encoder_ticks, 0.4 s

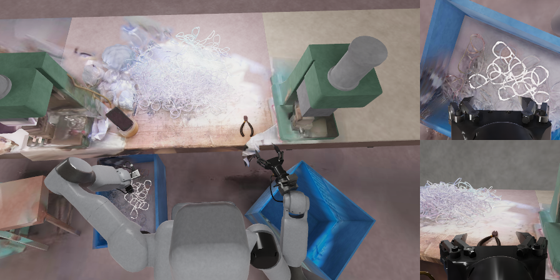R joints -98 65 71 136 38 -34 -27, 415 -310 144, 92 29 -25, 29 -96 -2, 88. L joints -45 -46 148 -100 -74 20 -4, 317 464 -230, 6 20 -98, -88 -46 -15, 79. Camera 79 -38 1154, 35 -1 -94, -3 -100 0
932,2782,2860,3592,2475,1659,1745,88,1534,1529,3729,907,1206,2276,2002,79

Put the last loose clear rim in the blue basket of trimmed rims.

done
